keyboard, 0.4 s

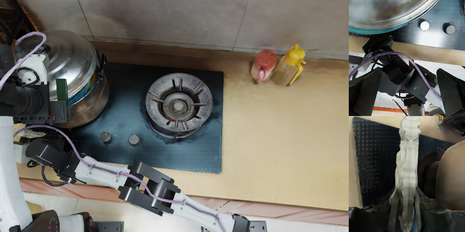R -436 829 318, -73 40 56, 23 -63 74, 25. L -312 581 288, 1 88 48, 100 -2 2, 87. Camera 895, 0 90 44, 100 0 0

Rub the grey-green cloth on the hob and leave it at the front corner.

R> a6 f5 w2 i1 x25
